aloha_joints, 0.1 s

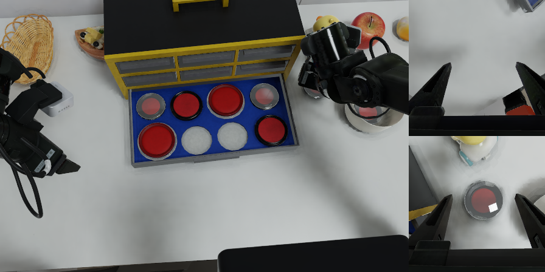R joints 24 114 -74 21 -24 39, 412 -232 46, 55 -20 -81, -35 -94 -1, 80. L joints -6 94 -86 73 -6 34, 248 292 135, 12 -12 -99, -65 -76 2, 84. Camera 74 50 656, 34 -2 -94, -7 -100 0
[-0.107, 1.642, -1.507, 1.266, -0.099, 0.593, 0.92, 0.420, 1.983, -1.293, 0.366, -0.426, 0.673, 0.88]

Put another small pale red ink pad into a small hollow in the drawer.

[-0.107, 1.642, -1.507, 1.266, -0.099, 0.593, 0.91, 0.419, 2.008, -1.213, 0.271, -0.423, 0.674, 0.85]
